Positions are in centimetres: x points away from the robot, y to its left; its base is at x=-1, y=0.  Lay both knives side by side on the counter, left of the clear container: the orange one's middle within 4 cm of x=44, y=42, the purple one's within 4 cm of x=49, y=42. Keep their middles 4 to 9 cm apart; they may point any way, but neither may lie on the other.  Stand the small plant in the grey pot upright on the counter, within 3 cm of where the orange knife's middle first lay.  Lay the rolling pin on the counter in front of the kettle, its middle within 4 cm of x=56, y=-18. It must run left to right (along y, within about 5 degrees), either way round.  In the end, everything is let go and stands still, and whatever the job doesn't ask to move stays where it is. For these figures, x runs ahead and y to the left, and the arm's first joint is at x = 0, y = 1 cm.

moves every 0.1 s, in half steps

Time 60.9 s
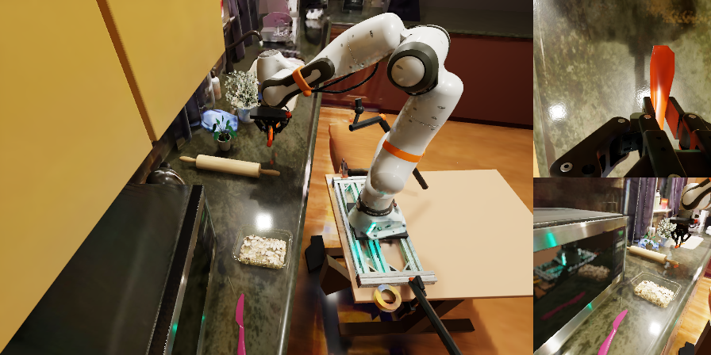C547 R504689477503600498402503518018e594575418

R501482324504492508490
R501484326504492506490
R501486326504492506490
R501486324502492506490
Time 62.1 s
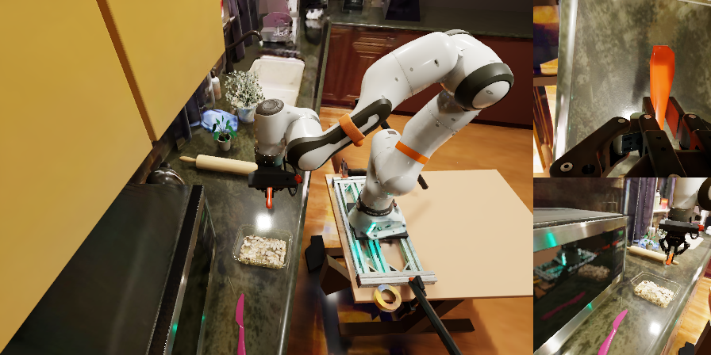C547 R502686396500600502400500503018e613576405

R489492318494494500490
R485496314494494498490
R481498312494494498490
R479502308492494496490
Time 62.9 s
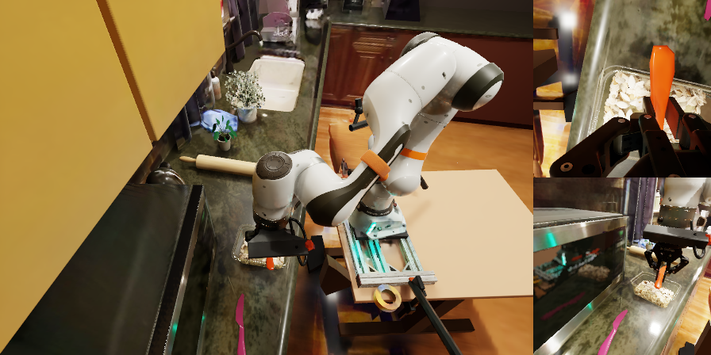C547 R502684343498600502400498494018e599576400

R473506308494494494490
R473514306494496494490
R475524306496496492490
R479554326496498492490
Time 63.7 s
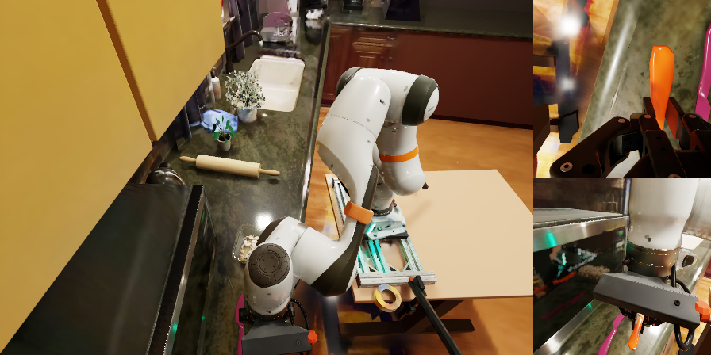C547 R500700302499600503400499490018e565586391

R481578452492502496490
R483556464492502498490
R486542472494502500490
R488524476494502502490
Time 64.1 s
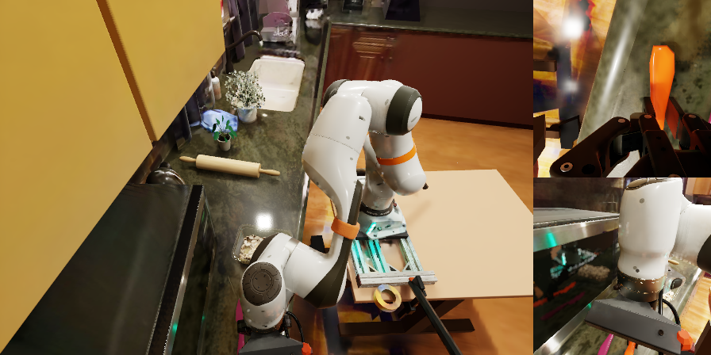C547 R499709300501600503400501491018e558591388

R490512476494502502490
R490504478494502502490
R490500480494502502490
R490502480494502500490
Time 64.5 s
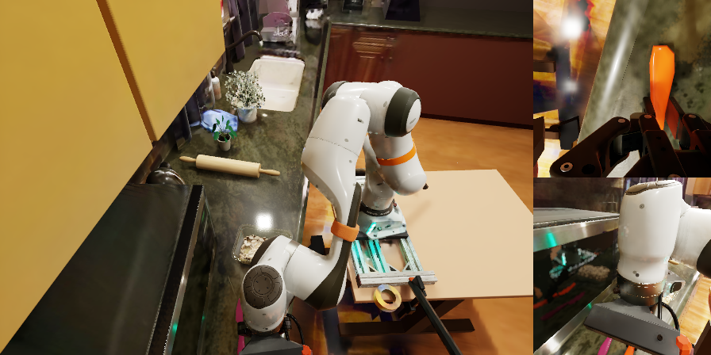C547 R499710299500600503400501491018e558592387

R490502482494500500490
R492502484
R494504488
R498502494
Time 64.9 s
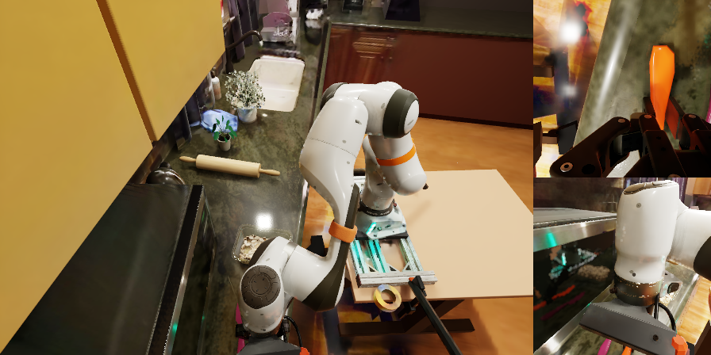C547 R498710297500600501400500491018e557592387

hold
hold
hold
hold
R502498500500500500522
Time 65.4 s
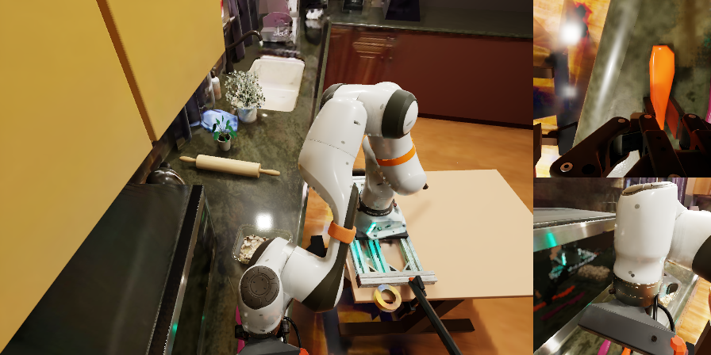C547 R498711297500600500400500491018e556592387

R502498502500500500522
R502498502500500500522
R502498502500500500514
R502498502500500500505
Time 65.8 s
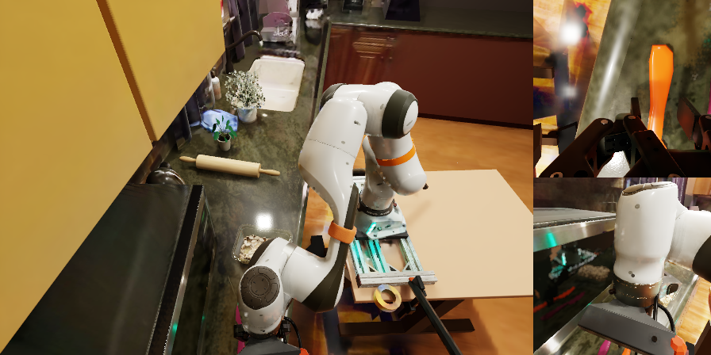C547 R498711297500600500400500491040e557592387

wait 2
R500470508
R498444516
R497400536
R495366558
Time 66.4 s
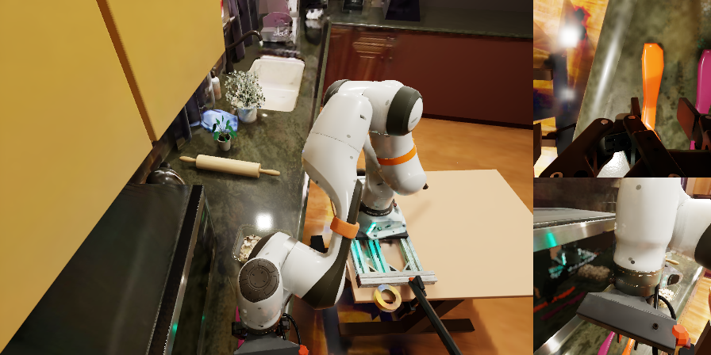C547 R496704297499600498400499491040e560590388

R491362602506498500500
R490374634508496500500
R490418666512492500500
R493458686516490502500
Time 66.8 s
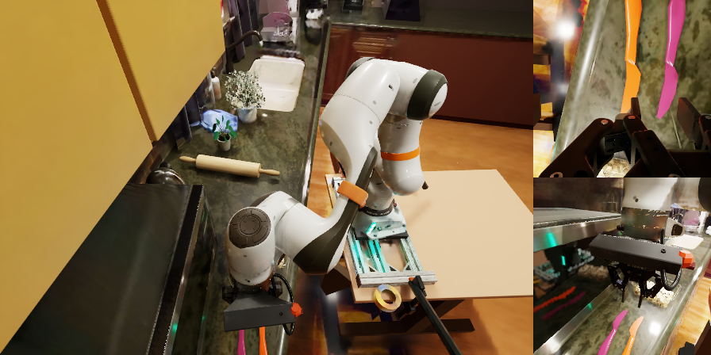C547 R491685313497600500401497489040e572582395

R493488696518488502500
R495500698520488502500
R495502696522486502500
R495498692522486504500
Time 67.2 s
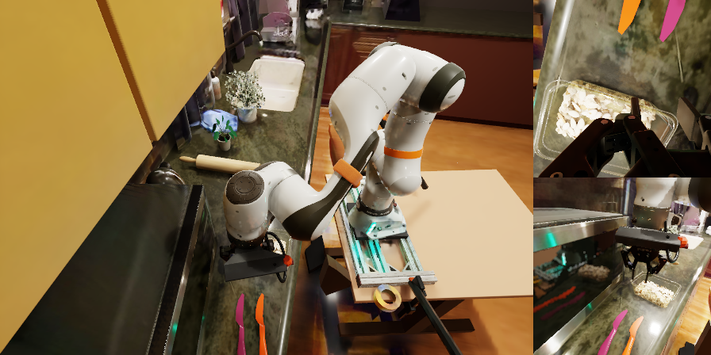C547 R486684341496600508402497483040e582578399

R491498688522484506500
R487496690524482510500
R483498690526478512500
R481498690528478512500
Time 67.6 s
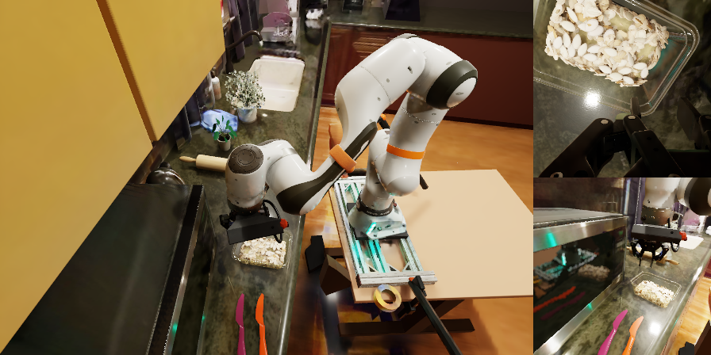C547 R482684368491598518403496474040e590576402

R481500688528478512500
R479500686528478512500
R479500686528476510500
R479498684528476510500
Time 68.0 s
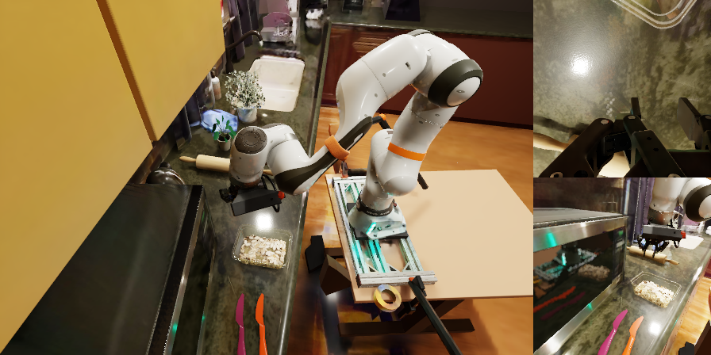C547 R477683395484595528407495464040e595575404

R479498684528476510500
R479498682528478510500
R481498680526478508500
R479500678526478508500
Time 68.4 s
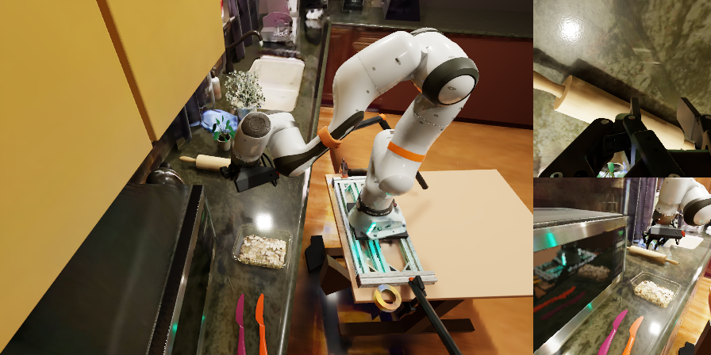C547 R472682423476590537411495455040e596575407

R479500676524478506500
R477500676524480506500
R475504674522480504500
R469508672520482504500
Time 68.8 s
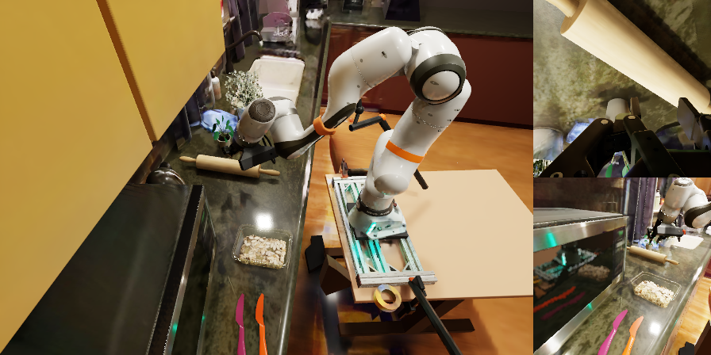C547 R469680449468584544415496447040e594575410

R466512667518484502500
R462512661516484502500
R464512633512488500500
R466512607510490500500
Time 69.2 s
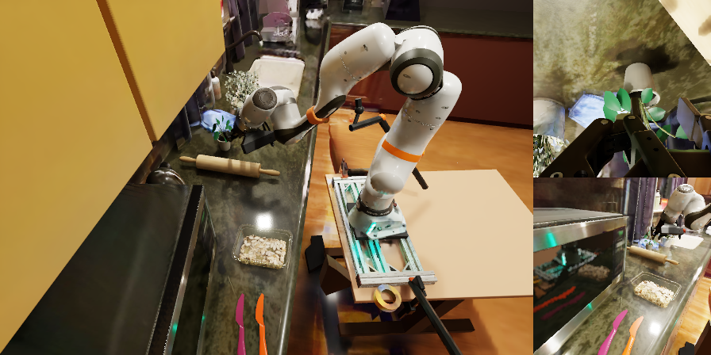C547 R466680472464580548418497442040e589576415

R473512564508492498500
R479510534506492498500
R484510516504494498500
R488508510504494498500
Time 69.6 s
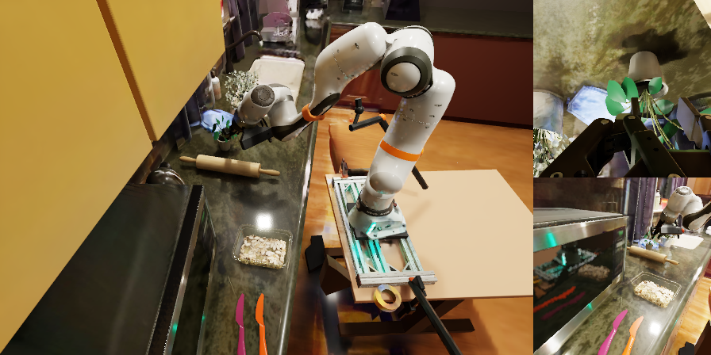C547 R464681477463579548419498441040e585576417

R492506510504496498500
R494508510504496498500
R494508510
R494506506
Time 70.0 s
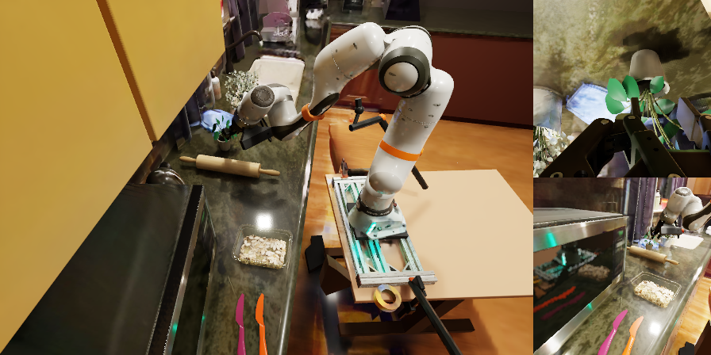C547 R464682478463579549420499440040e584577418

R496504502
hold
hold
hold
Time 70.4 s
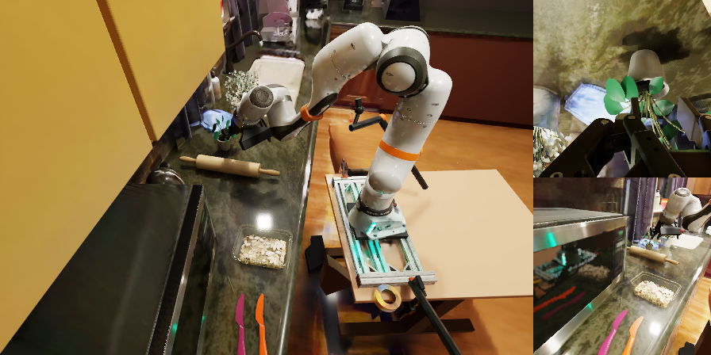C547 R463682478463579549420500439040e583577418

hold
hold
R494520510500502500540
R484542522500502500540
R469572536500502500540
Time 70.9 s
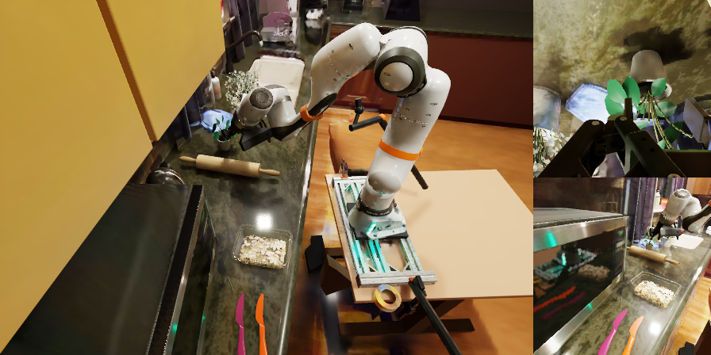C547 R462684480463578550420501439056e581578420

R457598549498500500537
R451598551498500500528
R451588551496502500519
R453570545498502502510
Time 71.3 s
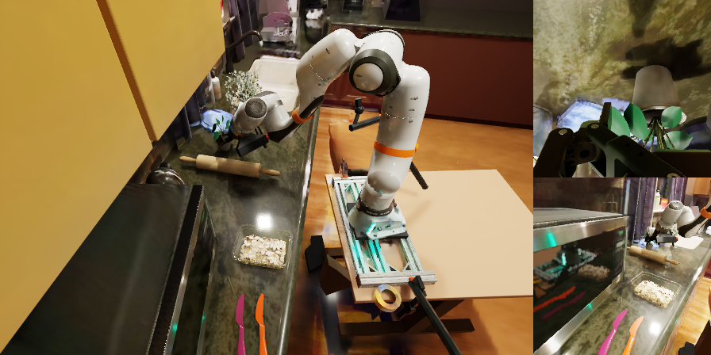C547 R458698486464579549421501439088e570582427

R457554541
R461544539
R465538537
R472526526
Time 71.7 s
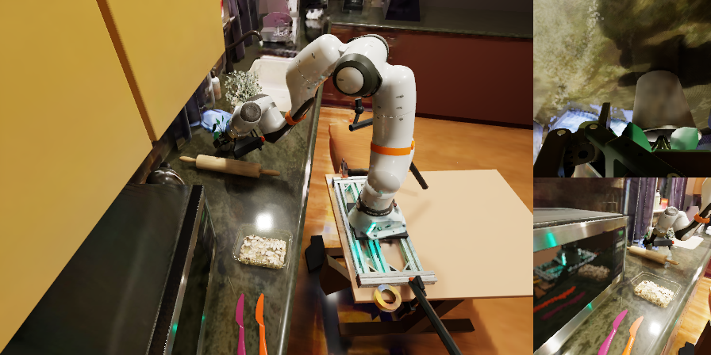C547 R453704492463579549420501439089e563587432

R480514516
R488506506
R492500502
R496498502
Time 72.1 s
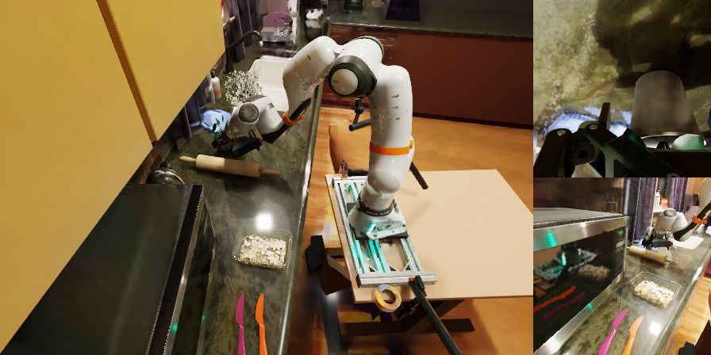C547 R452706493463579549420500439089e561588433

hold
hold
hold
hold
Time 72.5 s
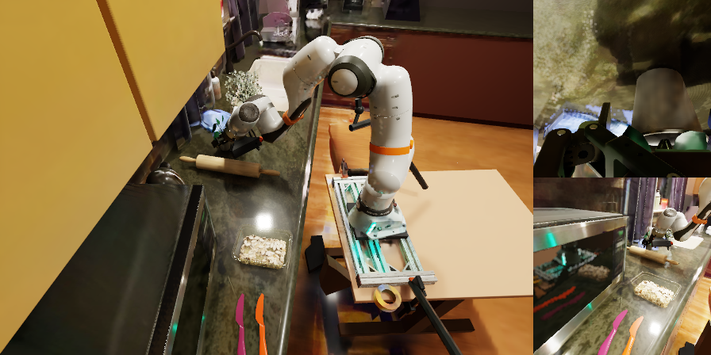C547 R452706493463579549420500440089e561588433

R498502496
hold
hold
hold
